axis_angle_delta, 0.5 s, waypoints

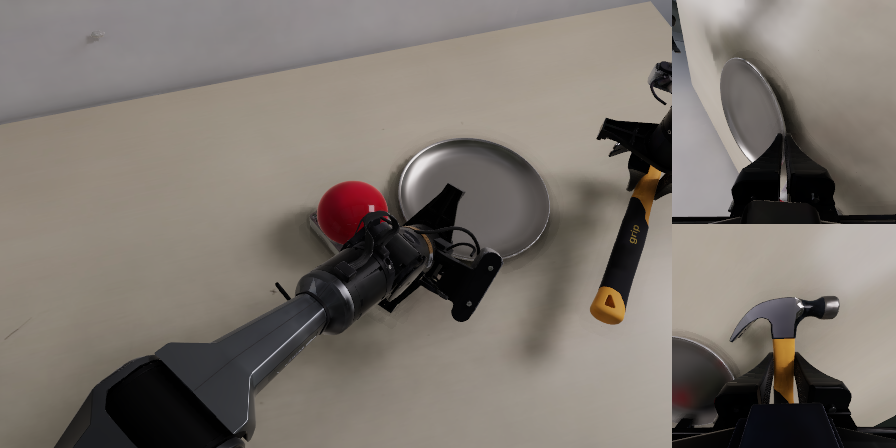R 361 -498 65, 6 -6 -100, -66 -75 0, 24. L 365 -222 22, 41 -49 -77, -47 61 -64, 3. Camera 14 -4 710, 51 -13 -85, -25 -97 0

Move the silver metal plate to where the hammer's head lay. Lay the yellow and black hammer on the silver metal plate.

right gripper: 0.0
left position: 0.3 -0.3 -0.3; rotation: -0.92 -0.08 0.38 1.6; gripper: 2.2
